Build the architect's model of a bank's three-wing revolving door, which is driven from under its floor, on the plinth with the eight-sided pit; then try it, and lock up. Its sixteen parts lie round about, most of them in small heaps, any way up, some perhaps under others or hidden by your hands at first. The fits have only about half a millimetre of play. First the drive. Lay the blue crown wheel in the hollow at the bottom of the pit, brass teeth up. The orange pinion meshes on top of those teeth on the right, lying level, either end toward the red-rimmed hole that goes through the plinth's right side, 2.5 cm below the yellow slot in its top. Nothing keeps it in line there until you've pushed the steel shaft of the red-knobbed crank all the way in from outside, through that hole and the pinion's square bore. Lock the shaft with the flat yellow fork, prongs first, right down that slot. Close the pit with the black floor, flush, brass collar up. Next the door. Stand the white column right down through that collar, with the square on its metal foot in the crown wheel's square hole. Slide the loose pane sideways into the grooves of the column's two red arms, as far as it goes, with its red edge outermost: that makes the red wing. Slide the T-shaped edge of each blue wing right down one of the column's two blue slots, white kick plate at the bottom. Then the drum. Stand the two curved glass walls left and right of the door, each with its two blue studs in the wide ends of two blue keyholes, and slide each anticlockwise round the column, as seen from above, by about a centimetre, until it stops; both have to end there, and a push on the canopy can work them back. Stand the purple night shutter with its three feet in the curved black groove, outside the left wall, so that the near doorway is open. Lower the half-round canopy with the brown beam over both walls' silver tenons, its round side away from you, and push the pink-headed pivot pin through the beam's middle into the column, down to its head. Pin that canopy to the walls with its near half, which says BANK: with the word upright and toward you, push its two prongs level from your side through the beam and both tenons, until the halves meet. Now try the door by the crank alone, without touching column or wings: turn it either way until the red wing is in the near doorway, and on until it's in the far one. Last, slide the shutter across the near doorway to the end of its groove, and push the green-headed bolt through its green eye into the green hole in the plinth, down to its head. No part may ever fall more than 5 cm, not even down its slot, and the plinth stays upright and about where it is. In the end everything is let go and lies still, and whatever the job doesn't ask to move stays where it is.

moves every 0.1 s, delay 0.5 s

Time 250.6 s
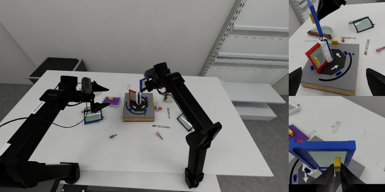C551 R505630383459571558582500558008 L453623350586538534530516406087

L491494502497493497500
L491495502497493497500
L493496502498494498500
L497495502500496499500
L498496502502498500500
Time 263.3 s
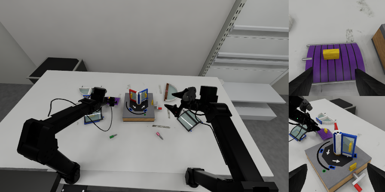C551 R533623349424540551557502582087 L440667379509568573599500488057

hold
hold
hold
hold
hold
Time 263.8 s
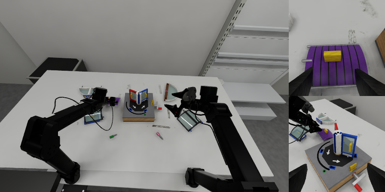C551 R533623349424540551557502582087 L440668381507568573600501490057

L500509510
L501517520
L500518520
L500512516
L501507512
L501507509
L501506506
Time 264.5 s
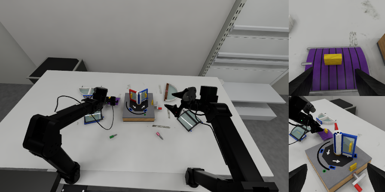C551 R533623349424540551557502582087 L440672385506568573600501491057

L500505504
L500503504
L500503503
L501502502500501499460
L501502501500501499460
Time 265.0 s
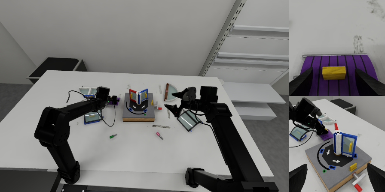C551 R533623349424540551557502582087 L440676390505568574600501492057

L500501500500501499460
L500501499500500500472
L500501499500500500471
L500501499500501500471
L500495500
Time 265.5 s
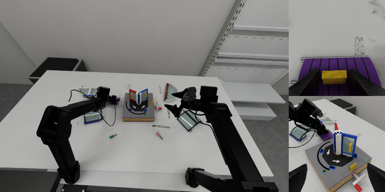C551 R533623349424540551557502582087 L440677392506567574600500492029

L500488500
L499473499
L500461500
L500473500
L499491498
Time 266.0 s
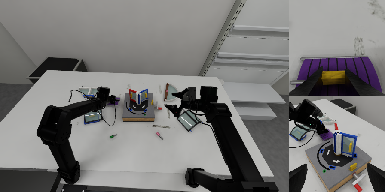C551 R533623349424540551557502582087 L440677392506567574600500491030

L499502497
hold
hold
hold
L486497502500500499490
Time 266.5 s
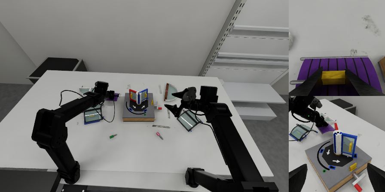C551 R533623349424540551557502582087 L440666392506567574600500491030

L471496504
L461494505502499498490
L477496503
L479495503503501499490
L474494502503502499490
L463493503504501499490
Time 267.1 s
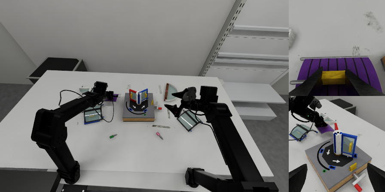C551 R533623349424540551557502582087 L435666393507567574600499492030

L478494502503501499490
L480494500503502499490
L474494499504502499490
L463494499505500499490
L477495500504501500490
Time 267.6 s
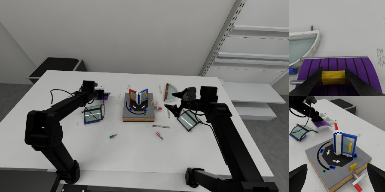C551 R533623349424540551557502582087 L419665394506566575600498494030

L480495498504502500490
L475496495505502500490
L464496494506501500490
L478496497505501500490
L480498495505502501490
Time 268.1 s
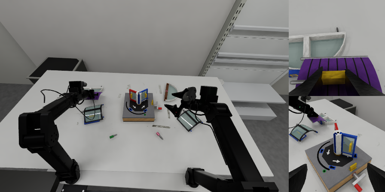C551 R533623349424540551557502582087 L405664393507563578600496494030

L476501492506502501490
L466501489506501501490
L479498495505502501490
L483502494505502501490
L480509490506502501490
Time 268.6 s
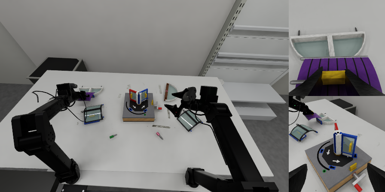C551 R533623349424540551557502582087 L393664390508558581600496492030

L473511488505501502490
L483505494504501502490
L493507497504502501490
L497512498503502501490
L495514497
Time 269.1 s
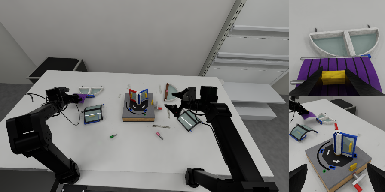C551 R533623349424540551557502582087 L380667385508553585600497493030

L497507499
L499505501503501500490
L501506501
L501507501
L501503501
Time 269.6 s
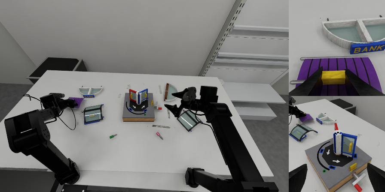C551 R533623349424540551557502582087 L374674382507551586600499493030

L501503501
L501505501
L501505501
L501504501
L501501501
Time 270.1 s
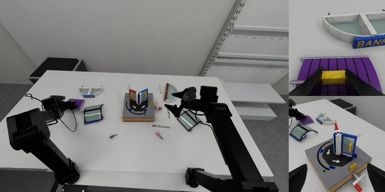C551 R533623349424540551557502582087 L373677382507549587600500492030

L502501501
hold
hold
hold
hold
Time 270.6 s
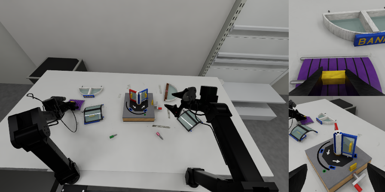C551 R533623349424540551557502582087 L373679382507549587600500492030

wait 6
L501501499499501500516
L500501499499500500516
L500501499499500500513
hold
hold
L498499500
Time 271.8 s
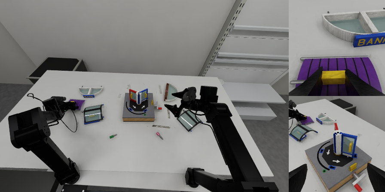C551 R533623349424540551557502582087 L373679382507548587600500492031

hold
L498494489
L497488479
L500482473498504503492
L506480471494508504492
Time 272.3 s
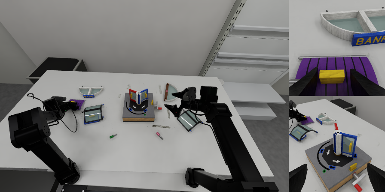C551 R533623349424540551557502582087 L374679382508549587600499491044

L514487481490513506495
L519495492488516507500
L523500498487518507500
L524499498488519506500
L524499498488519506500
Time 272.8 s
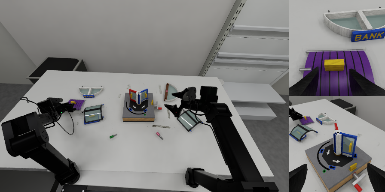C551 R533623349424540551557502582087 L373673373508551585599502489037

L525498497488518506500
L525497497488518507500
L524497496488518507500
L524496495488518506500
L524495494487518506500
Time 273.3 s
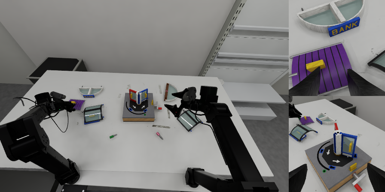C551 R533623349424540551557502582087 L383669372524569569591510459037

L524495492487519506500
L524495490487519506500
L523494488488518505500
L523493488488518505500
L522493486488518505500
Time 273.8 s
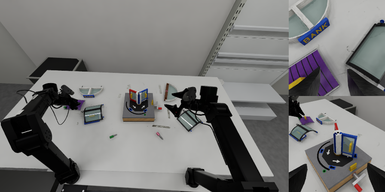C551 R533623349424540551557502582087 L392665372531581550576511436037

L522492485488519505500
L514496488491512503500
L511497488492510503500
L510496488492510503500
L513495488493511502500
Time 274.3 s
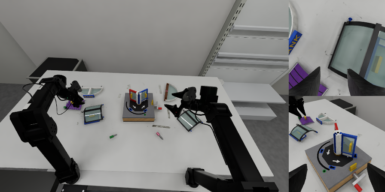C551 R533623349424540551557502582087 L402661370533591526553506415037

L509497490494508501500
L507501492495506501500
L507503493496505501500
L508504493496505500500
L508504493496505500500
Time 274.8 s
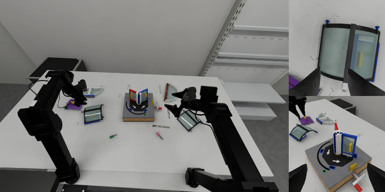C551 R533623349424540551557502582087 L407658366530595511536499407037

L508505493495505500500
L507504494496504500500
L504503495497503500500
L502501496
L501500497
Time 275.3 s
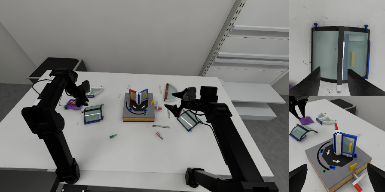C551 R533623349424540551557502582087 L410658364528596504528496404037

L502500497
L502501497
L502501497
L501500499
hold
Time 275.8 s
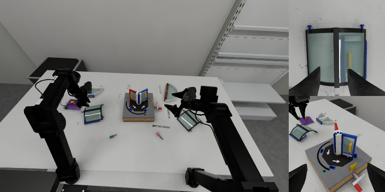C551 R533623349424540551557502582087 L411659363527596501525494403037

hold
hold
hold
L505512500
L508525499
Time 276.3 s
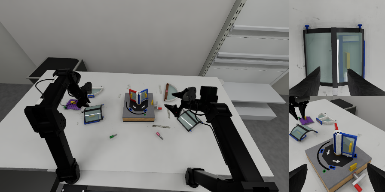C551 R533623349424540551557502582087 L411659362527596499524492403037

L508524502
L506517505503499500500
L504511505503499500500
L503509504
L502506504
L501503503
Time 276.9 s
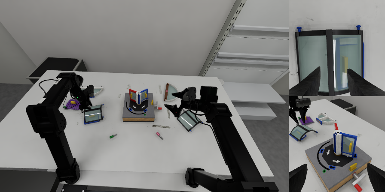C551 R533623349424540551557502582087 L414667361528596496523490403037

L501502503
L501502502
L501501502502499500463
L500499502501499500463
L500498502501499500478
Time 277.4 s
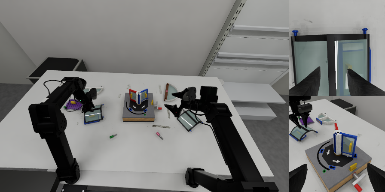C551 R533623349424540551557502582087 L415672361528596498523491403037

L500499501500500501491
L500499501500499501491
L499499501500499501491
L499492501
L499486500
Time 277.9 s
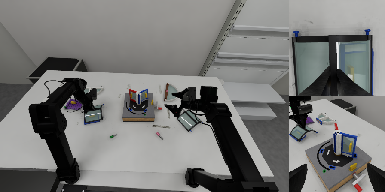C551 R533623349424540551557502582087 L416673362528596499524492403010

L499474499
L499464498
L500475498
L500492496
L499501497
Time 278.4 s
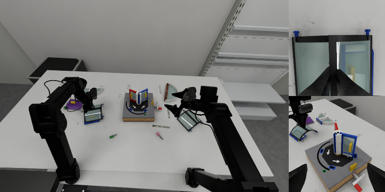C551 R533623349424540551557502582087 L416670362528596499524492403010

hold
hold
hold
L506499513501493501491
L512499527502487503491
